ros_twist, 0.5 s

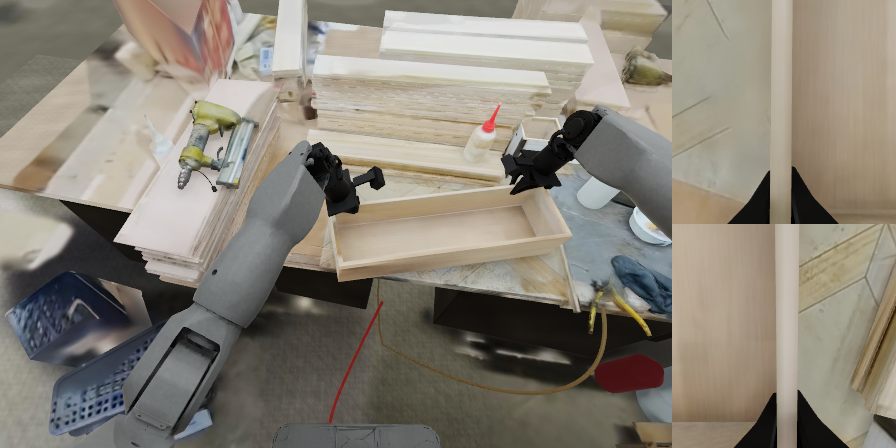R 687 -387 93, 1 28 -96, 99 15 5, 9. L 623 23 94, 12 -41 -91, -99 -15 -6, 9. Base. Camera 157 60 758, 54 1 -84, 1 -100 0

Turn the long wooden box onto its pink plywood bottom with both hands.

right_twist: {linear: {x: 0.019, y: -0.003, z: -0.029}, angular: {x: -0.05, y: 0.11, z: 0.01}}
right_gripper: {position: 0.000}
left_twist: {linear: {x: 0.014, y: 0.002, z: -0.034}, angular: {x: -0.03, y: 0.11, z: -0.01}}
left_gripper: {position: 0.000}
cmd_vel: {linear: {x: 0.000, y: 0.000}, angular: {z: 0.000}}
